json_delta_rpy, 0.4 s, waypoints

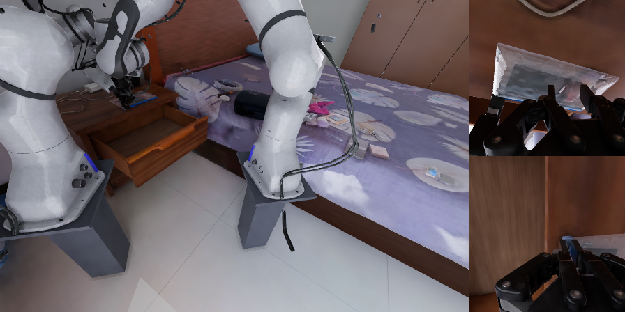R 460 242 373, 18 10 -98, 70 69 20, 12. L 594 246 399, -19 -42 -89, 90 -43 1, 42. Camera -445 -26 814, 73 -24 -64, -22 -97 11

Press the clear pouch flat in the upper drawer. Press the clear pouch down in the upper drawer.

{"right": {"position": {"x": -13.3, "y": -19.0, "z": 42.5}, "rotation": {"roll": 0.7, "pitch": 0.2, "yaw": 0.1}, "grip": 0.00}, "left": {"position": {"x": -14.3, "y": 43.9, "z": 71.6}, "rotation": {"roll": -0.7, "pitch": 1.2, "yaw": 0.5}, "grip": 0.97}}
